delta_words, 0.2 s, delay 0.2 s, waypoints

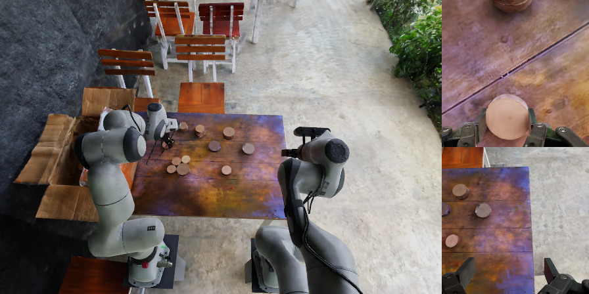R 329 892 487, 2 89 46, 100 -1 -4, 88. L -307 1261 747, -1 100 -1, 84 0 -54, 53. Camera 1277, 1 86 50, 100 -1 0

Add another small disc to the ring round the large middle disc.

R open 1 L right 4 up 20 near 7 cw 1 close 41
